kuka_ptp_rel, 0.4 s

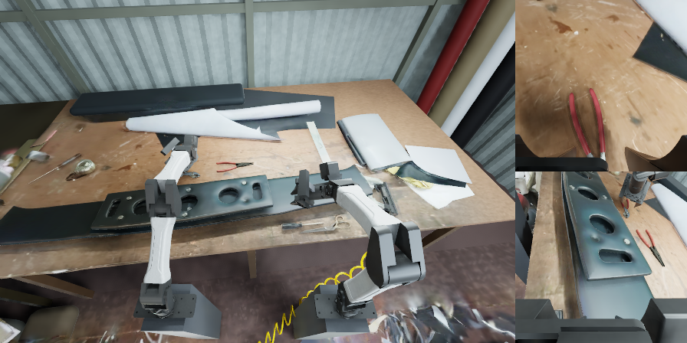R joints 8 91 64 -31 -49 -68, 352 -153 136, 23 80 -56, 96 -11 25, 38. L joints -1 151 136 -47 -41 -56, 591 373 36, 37 65 -66, 89 -45 7, 66. Camera -110 -13 872, 63 1 -77, 0 -100 0

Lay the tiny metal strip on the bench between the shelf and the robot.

R: PTP_REL {A1 1.59, A2 25.13, A3 32.97, A4 -4.92, A5 12.35, A6 24.89}
R: GRIP(40.5)
L: PTP_REL {A1 0.03, A2 0.05, A3 -0.35, A4 0.36, A5 -0.05, A6 -0.12}
L: GRIP(64.9)
